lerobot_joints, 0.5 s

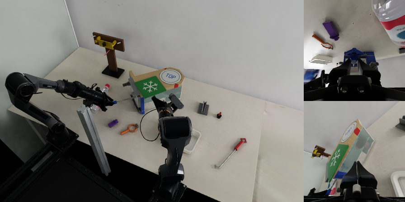R joints 30 87 -25 8 -33 46, 342 -124 145, 83 38 -41, -2 -72 -70, 0. L joints -11 76 -24 -77 17 -84, 257 148 105, 49 -46 -74, 69 72 2, 17. Camera -352 -370 993, 60 27 -75, 41 -91 0
{"right_j1.pos": 29.7, "right_j2.pos": 86.6, "right_j3.pos": -25.5, "right_j4.pos": 8.3, "right_j5.pos": -33.4, "right_j6.pos": 45.8, "right_grip.pos": 0, "left_j1.pos": -11.2, "left_j2.pos": 76.4, "left_j3.pos": -24.4, "left_j4.pos": -76.6, "left_j5.pos": 17.3, "left_j6.pos": -84.0, "left_grip.pos": 17}

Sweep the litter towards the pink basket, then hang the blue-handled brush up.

{"right_j1.pos": 29.7, "right_j2.pos": 86.6, "right_j3.pos": -25.5, "right_j4.pos": 8.3, "right_j5.pos": -33.4, "right_j6.pos": 45.8, "right_grip.pos": 0, "left_j1.pos": 7.4, "left_j2.pos": 60.9, "left_j3.pos": -17.4, "left_j4.pos": -59.3, "left_j5.pos": 33.1, "left_j6.pos": -87.7, "left_grip.pos": 0}
